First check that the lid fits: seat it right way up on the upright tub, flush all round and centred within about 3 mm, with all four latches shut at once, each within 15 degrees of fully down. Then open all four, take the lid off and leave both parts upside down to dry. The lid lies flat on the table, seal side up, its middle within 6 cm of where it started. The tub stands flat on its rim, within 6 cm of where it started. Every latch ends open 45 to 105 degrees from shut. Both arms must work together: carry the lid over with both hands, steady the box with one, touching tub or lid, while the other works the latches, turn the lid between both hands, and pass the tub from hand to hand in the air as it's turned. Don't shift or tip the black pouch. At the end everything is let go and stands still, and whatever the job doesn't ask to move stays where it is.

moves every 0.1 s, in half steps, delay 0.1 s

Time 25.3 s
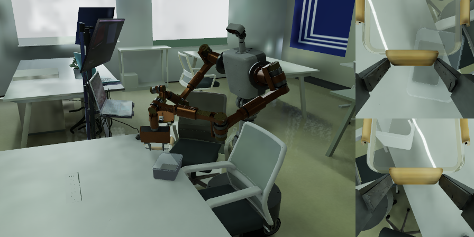C520 R475689707497586449400500506064e510671808 L471689652502592539600500494064e550628600

R515500475500504500500 L507500475500504500500
R511500480 L506500481
R512502482500504500500 L506502481500504500500
R514504478 L506504477500506500500
R515506475500506500500 L506504477
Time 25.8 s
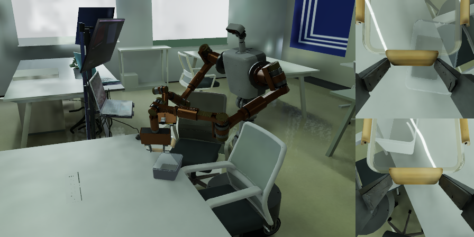C520 R478690702495586449400500509064e512670804 L473690646504592539600500491064e551628598

R515504475 L506504477498506501500
R515504475502504499500 L507504475
R515504475500504500500 L507504475500504500500
R515502475500506500500 L507506475500506500500
R512502482e495494493 L505504482
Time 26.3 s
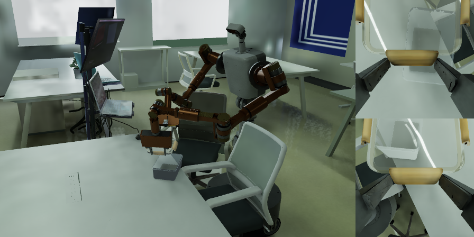C520 R482691695493586450401500513064e515669800 L474691640505592538599500487064e553627595

R512504482e494494495 L505506482500504500500
R513508476500502500500 L505508479
R515510475500504500500 L507508478500504500500
R516510477 L508510477500506500500
R514508478500504500500 L506510477
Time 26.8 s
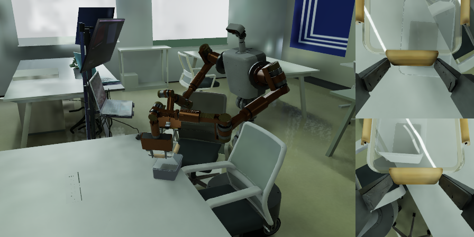C520 R485693690492586450401500516064e516668797 L476693635506592538599500484064e554627594

R513508476500506500500 L506508477500506500500
R514508478e497494492 L505508479
R512508482e492494496 L505508482
R510508483500502500500 L504508485500502500500
R509510484 L503510486500504500500
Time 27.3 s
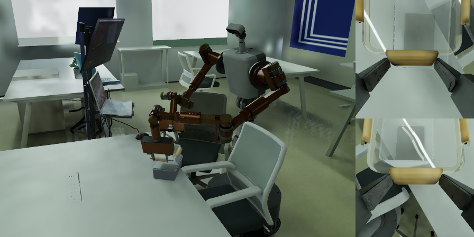C520 R488695685490586450402500519064e517667795 L477695630508592538598500480064e555628593

R508510487 L504510488
R508508487500502500500 L504508488
R506508488 L504508488501504502500
R506506491500502500500 L503506491
R504506492e490496500 L503506493
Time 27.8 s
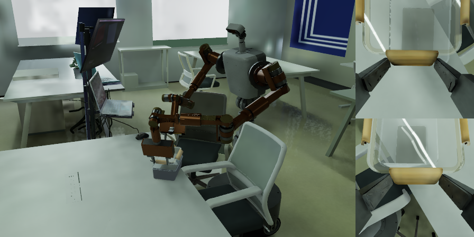C520 R490697681489586450402500521064e519666793 L478697627508592538598500479064e555628593

R506506491500502500500e490496500 L502506492
R504504492 L503506491
R505504494 L501504494500502500500
R503504493500502500500 L501504494
R504504495 L501504494
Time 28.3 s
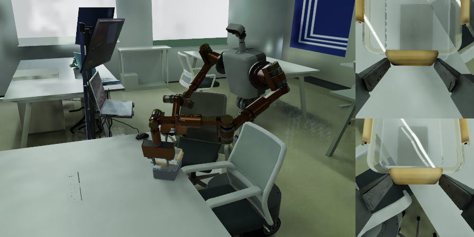C520 R491698679488586450402500522064e518666792 L479698625509592538597500478064e556629592

R504504495 L502504496
R502504496 L502504496
R502504496 L502504496500502500500
R502502496 L501502497
R502502496e490496500 L499502496
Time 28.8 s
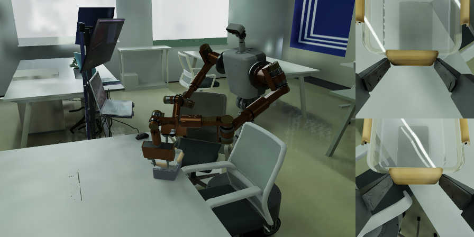C520 R492699678488586450403500523064e519665792 L479699624509592538597500477064e556629592

R502502496500502500500e488496501 L501502497
R502502496 L501502497
R502502496 L501502497
R502502496 L501502497500502500500
R502502496 L501502497
